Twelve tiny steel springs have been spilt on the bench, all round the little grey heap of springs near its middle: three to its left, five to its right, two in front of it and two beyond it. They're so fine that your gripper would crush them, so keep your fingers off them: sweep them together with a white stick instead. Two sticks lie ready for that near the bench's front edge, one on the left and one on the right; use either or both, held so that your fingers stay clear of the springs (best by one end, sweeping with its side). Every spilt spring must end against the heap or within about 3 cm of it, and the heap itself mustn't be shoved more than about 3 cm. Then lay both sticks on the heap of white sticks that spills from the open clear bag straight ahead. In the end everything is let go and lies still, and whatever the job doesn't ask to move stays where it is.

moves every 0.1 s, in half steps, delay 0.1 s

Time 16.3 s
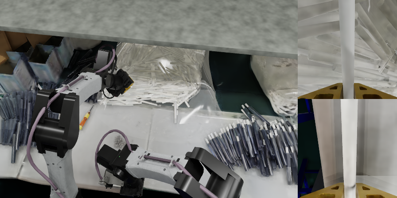C554 R486713312504600499512501599008 L477693407546575547565435540007

R502492589507502503493
R505492594508502502493
R506492591507500500493
R507492590507498500493
R508492592507498500493
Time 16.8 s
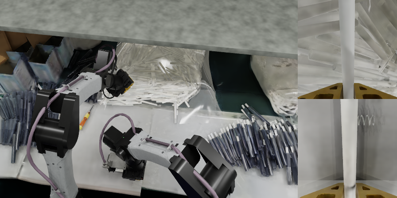C554 R487713326503600499513501599008 L477693407546575547565435540007

R510492586507500500493
R510492579507500500493
R508492568507500500493
R508492561
R500452545509500506493
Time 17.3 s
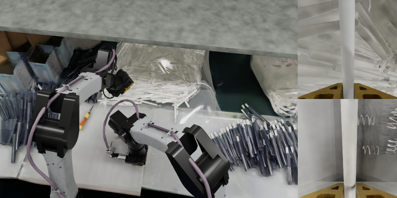C554 R488713336503600499512501599008 L477693407546575547565435540007

R493412530512500511493
R500402545512506511493
R508400566513514513493
R528430603512524511493
R545462623509532506493
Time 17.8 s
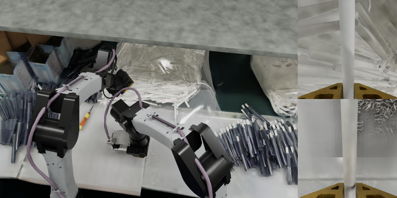C554 R492701345501600500519500598008 L477693407546575547565435540007

R551482633507536503493
R556498630503536501493
R556498626504534502493
R554494627507534503493
R541522583504526500493
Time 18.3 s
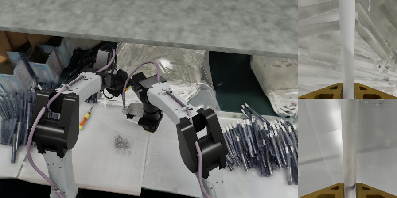C554 R503703368502600498540501592008 L477693407546575547565435540007

R528552541502518499493
R517552515499510498493
R514544503498506497493
R512526504499506498493
R510512505501506497493
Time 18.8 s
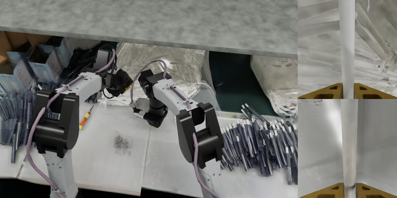C554 R505710371502600497543501590008 L477693407546575547565435540007

R510506505502506499493
R510504508502506499493
R511504507502506499493
R509502506
R508502505
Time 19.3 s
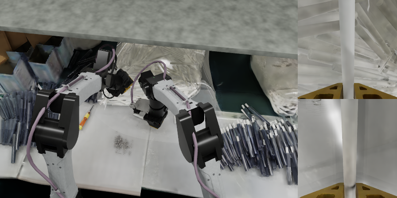C554 R505711371502600498544501590008 L477693407546575547565435540007

R507502503
R507502503
R507500503
R506500501
hold
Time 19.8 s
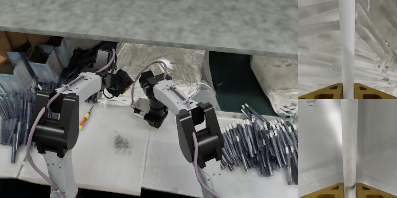C554 R506711371502600498545501589008 L477693407546575547565435540007

hold
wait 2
R501502502
R501506502
R500506500
R500504500
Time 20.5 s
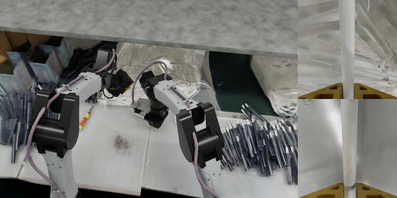C554 R505712371502600498545501589008 L477693407546575547565435540007

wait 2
R496496505
R491492508502500499493
R488486500
R484476494506498501493
R478478476
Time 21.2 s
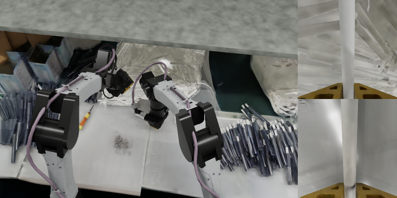C554 R506713371503600498546501589008 L477693407546575547565435540007

R472482456
R461480439502498503493
R452480431
R450480428
R450480428
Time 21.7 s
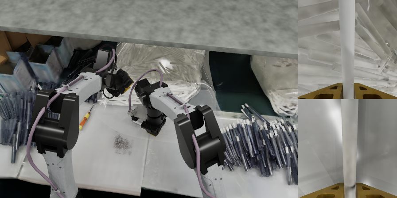C554 R502713361505600498546499589008 L477693407546575547565435540007

R452480431
R455480436
R459480446502500506493
R463480453502500506493
R467448481506500510493
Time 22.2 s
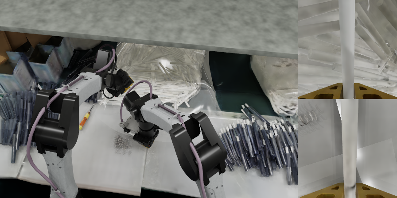C554 R496713350506600499546499589008 L477693407546575547565435540007

R469414508510500512493
R485388529516500514493
R492370550523502514493
R516376573533504507493
R546392594539508499493
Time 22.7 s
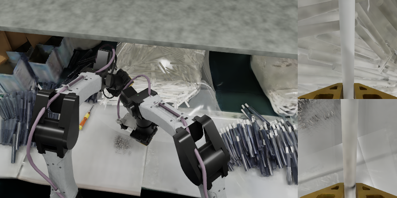C554 R496701353504600503548496588008 L477693407546575547565435540007

R566420605541510486493
R574438605538510478493
R569438613541510474493
R564442620542510473493
R560458628543510470493
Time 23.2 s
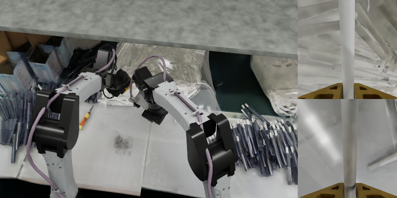C554 R509691373516596524554471579008 L477693407546575547565435540007

R557468627541512467493
R549474625540512465493
R545476623540514465493
R541488595529512467493
R539500565518510469493
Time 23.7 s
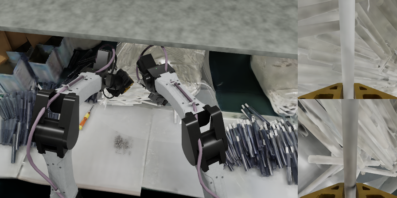C554 R518691396536583542553445564008 L477693407546575547565435540007

R526494538512504478493
R513484525511502488493
R505472518510500494493
R502474515507500496493
R500474514508498497493
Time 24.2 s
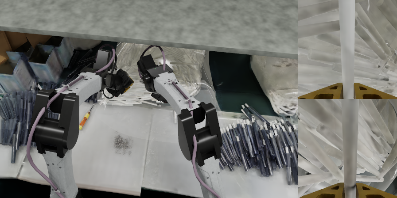C554 R521694399543579544549439562008 L477693407546575547565435540007

R499476513508498497493
R501482509
R500484507
R499486506
R498490504
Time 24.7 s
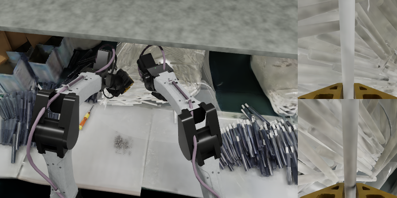C554 R521692401544577546548437561008 L477693407546575547565435540007

R498494501
R498494501
R498494501
R498494501
R498494501
R499496498
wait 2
R499504498 L500506500
R499510498 L500512500
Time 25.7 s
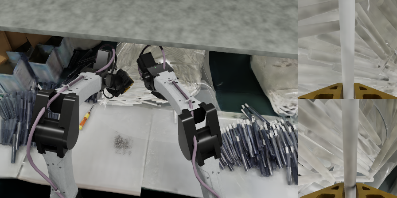C554 R521691401544577547548436560008 L477693407546575547565435540007

R501514497 L500516500
R502522492 L499518503
R502528489494500499493 L500520504
R505532485492500498493 L499524503
R504534488492500498493 L501530502
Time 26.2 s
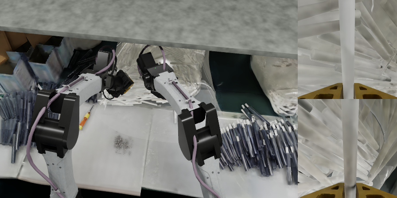C554 R521692402543576548549435558008 L477694406546575548565435540007

R504538488492500498493 L501532502
R505542485492500498493 L499534503
R506548484491500496493 L500538500
R506548484491500496493 L500544500
R505544485492500498493 L500546500
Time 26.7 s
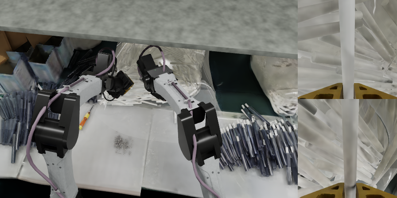C554 R520694403543576549549435558008 L477696407546574549565434538007

R506546484491500496493 L500548500494500502495
R506546484491500496493 L500552500494500502495
R506546484491500496493 L499556498492500503495
R506548484491500496493 L499560498491500501495
R506552484491500496493 L499558498491500501495
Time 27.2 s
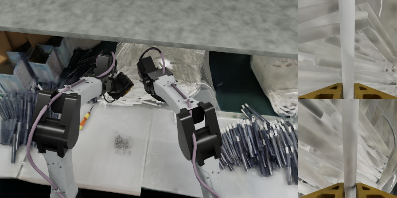C554 R520697403543576550549435557008 L477698407546574550565434538007

R506550484491500496493 L501556497493500500495
R507554481488500496493 L499556498494500502495
R508558479486500497493 L500560496492500503495
R508562479486500497493 L498564494489500502495
R500500500500500500493 L500500500500500500495
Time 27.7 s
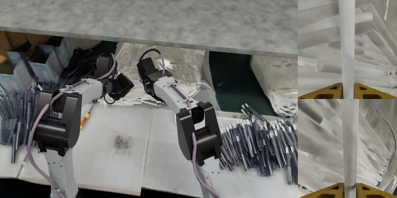C554 R520697404543574551549433555008 L477699408547572551564433536007

R500500500
hold
hold
hold
R501504497
R500504500
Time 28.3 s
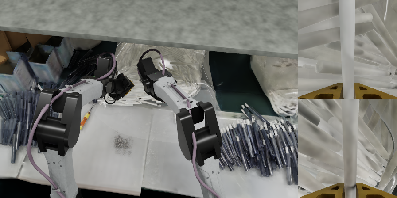C554 R520697404543574551549433555008 L477699408547572551564433536007

R500504500
R500502500500500500521 L500498500500500500523
R499502498500500500521 L500496500500500500523
R500490493500500500515 L498484497500500500515
R499478487 L496482490
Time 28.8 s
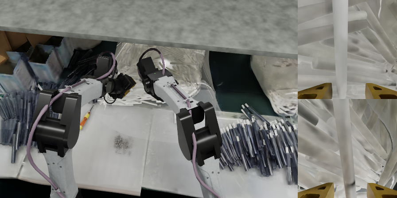C554 R520696404543574551549433555027 L477698407547572550564433536028

R497466473 L495470482
R493452467 L495456477
R492448446 L494458457507500500500
R489454427 L492468439
R484470423 L492482439
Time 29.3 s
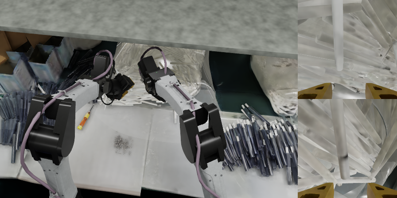C554 R522691398543575550550434556028 L476692399547573550564433537028

R482480431 L492486450
R490490454 L497492473
R498494471 L502498489
R500496481 L503502498
R500496481 L503504498
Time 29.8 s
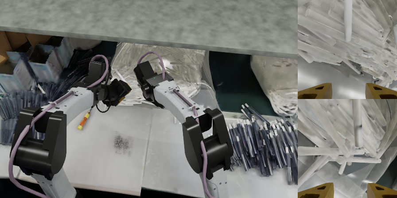C554 R520689391542575551550434556028 L474689393547572551564433536028

R498496482 L504504500
R498494482 L504504500
R497494488 L504502500
R498494494
R501498497
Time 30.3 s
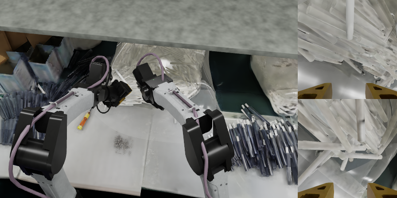C554 R519688389543574551550433555028 L475690392547572551565433536028

hold
hold
hold
hold
hold
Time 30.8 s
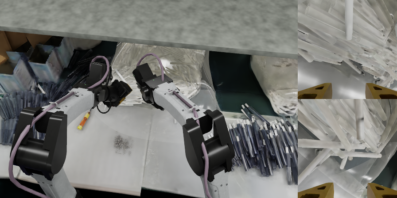C554 R520688389544574551550433555028 L475690392547572551565433536028

hold
hold
hold
hold
hold
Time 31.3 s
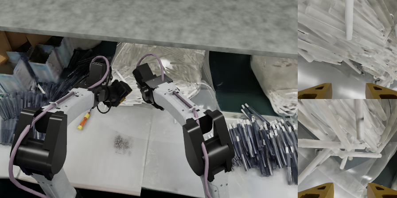C554 R520688389544574551550433555028 L475690392547572551564433536028

hold
hold
hold
hold
hold
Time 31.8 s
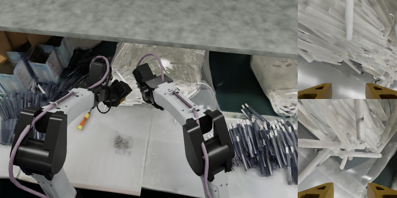C554 R520688389544574551550433555028 L475690392547572551564433536028

done
